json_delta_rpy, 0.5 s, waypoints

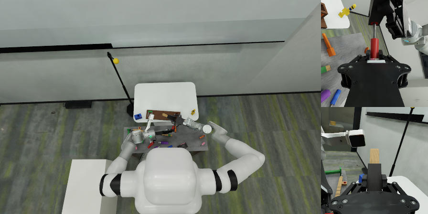R 402 -59 256, 41 90 -13, 90 -39 19, 24. L 324 -57 204, 20 -94 -29, -34 -34 87, 16. Camera 37 14 1368, 38 0 -93, -4 -100 -2

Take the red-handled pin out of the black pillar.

{"right": {"position": {"x": 0.1, "y": 0.0, "z": 0.1}, "rotation": {"roll": -0.1, "pitch": 0.0, "yaw": 0.0}, "grip": 0.00}, "left": {"position": {"x": -10.0, "y": 5.3, "z": -2.2}, "rotation": {"roll": 0.1, "pitch": 0.0, "yaw": 0.3}, "grip": 0.00}}
